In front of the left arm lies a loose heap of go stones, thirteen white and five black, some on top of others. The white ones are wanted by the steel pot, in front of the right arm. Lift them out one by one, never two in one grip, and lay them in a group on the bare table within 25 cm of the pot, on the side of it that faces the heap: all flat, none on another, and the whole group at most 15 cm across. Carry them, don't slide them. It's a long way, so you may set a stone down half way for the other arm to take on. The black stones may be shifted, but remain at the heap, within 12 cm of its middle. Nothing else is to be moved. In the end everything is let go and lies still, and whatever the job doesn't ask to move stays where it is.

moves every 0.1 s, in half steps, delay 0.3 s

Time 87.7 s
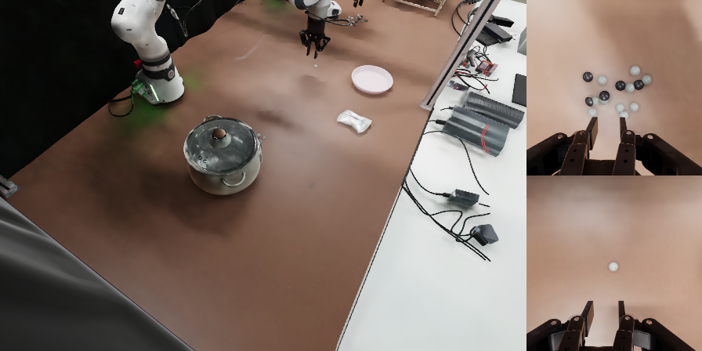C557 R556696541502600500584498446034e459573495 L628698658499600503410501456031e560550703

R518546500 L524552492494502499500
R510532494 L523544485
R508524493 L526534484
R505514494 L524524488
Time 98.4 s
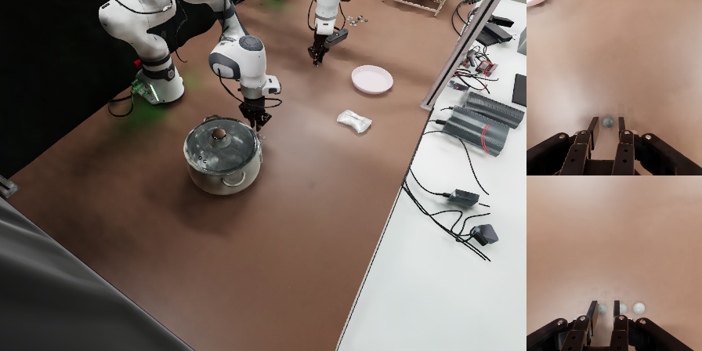C557 R494708443502600500583498445023e426553470 L564707545501600499421500438028e555585652

R588458667502502505508 L580470674501494507500
R593476667504502506500 L576484674496494507500
R596490662504502506500 L572490673496494507500
R600500658503502508500 L570490669496494504500
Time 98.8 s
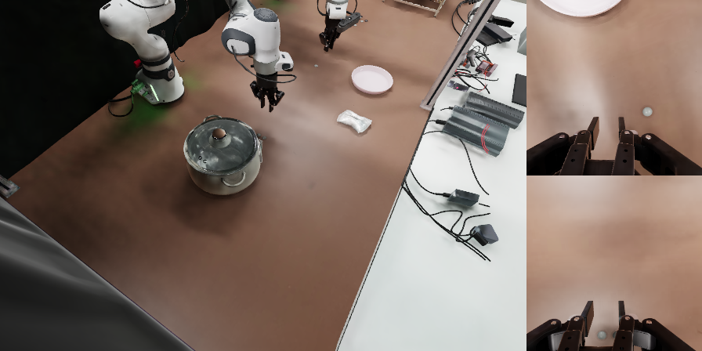C557 R506697461503600499584497446034e424550480 L578698559503600501424503435028e557574661

R604506655503502508500 L570488667496494504500
R608510655503502508500 L572486664495494502500
R610510656503502508500 L573486662495492502500
R612508657503502508500 L572486659495492502500
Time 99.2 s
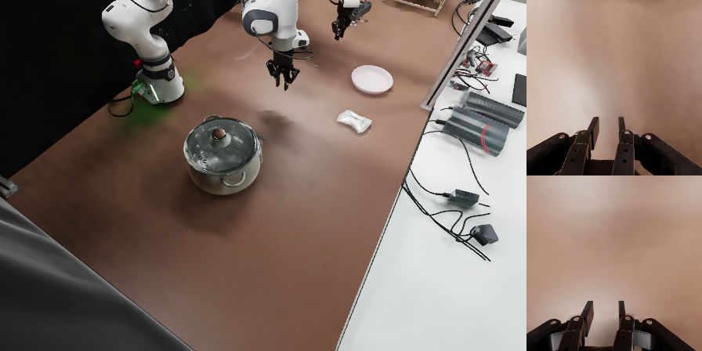C557 R521694488503600499584497446035e431552484 L593698581501600502428502431028e561565673

R614508656501502507500 L570486660495494502500
R615508654501502507500 L567488661493494501500
R612516643499502506500 L560498653493494501500
R607524634499502506500 L554506648493494501500
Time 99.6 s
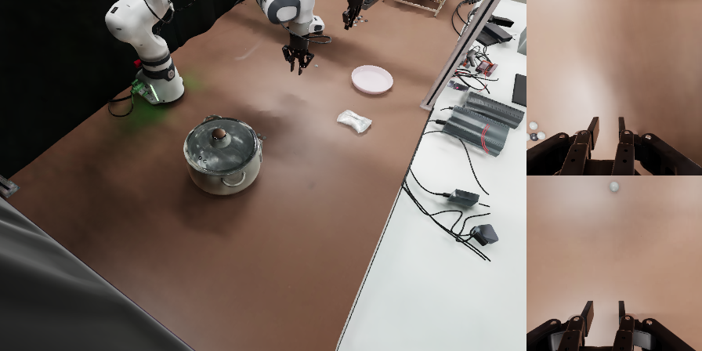C557 R538694513503600500584498446035e443559486 L608697603500600503432502427028e562559683

R595538610498502508500 L538520624493496501500
R582548590498502508500 L528530606493498501500
R562552560499502506500 L514536574
R546552537499502506500 L505540547496500500500
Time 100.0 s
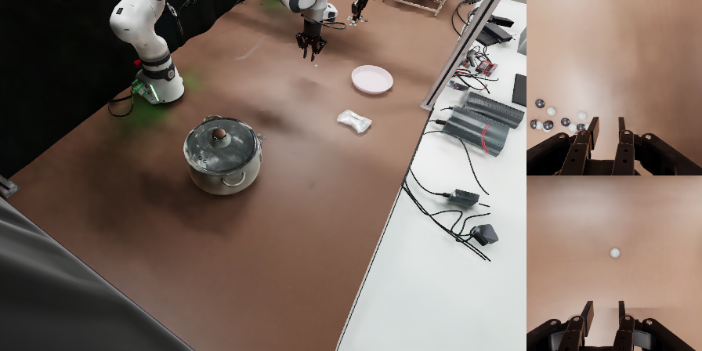C557 R553696537503600501584498446035e456570493 L621698625500600502435502424028e563555691

R530544513497502505500 L501540521
R516536499497502505500 L501540503
R508522493 L502534496
R504512493 L504528496
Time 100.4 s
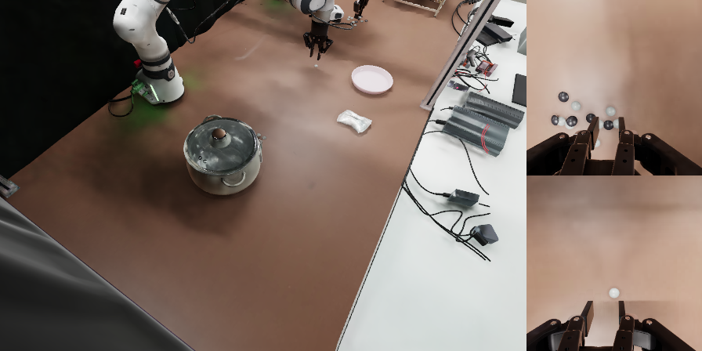C557 R561704548502600501584499446035e465581498 L625703636500600502437502423028e565555694

R503502495 L506518496
R500496496 L504512500
R500492496 L502506501
R498492495 L501504503
